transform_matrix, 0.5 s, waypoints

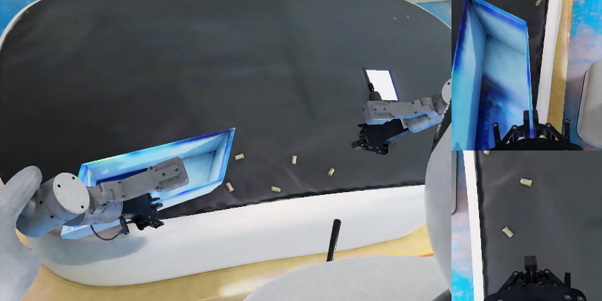R 495 -324 860, 18 40 -90, 97 10 24, 0. L 354 162 853, 38 -58 -72, -92 -32 -23, 3. Camera 1 204 1522, 57 -24 -79, -13 -97 19
right matrix: -0.182 0.966 0.183 0.495 0.911 0.095 0.402 -0.324 0.371 0.240 -0.897 0.860; gripper: 0.000
left matrix: 0.092 -0.920 0.380 0.354 -0.749 -0.315 -0.582 0.162 0.656 -0.232 -0.718 0.853; gripper: 0.003

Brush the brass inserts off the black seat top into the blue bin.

right matrix: -0.181 0.966 0.187 0.496 0.915 0.095 0.392 -0.327 0.361 0.242 -0.901 0.861
left matrix: 0.102 -0.954 0.284 0.320 -0.748 -0.261 -0.610 0.097 0.656 -0.150 -0.740 0.853; gripper: 0.000
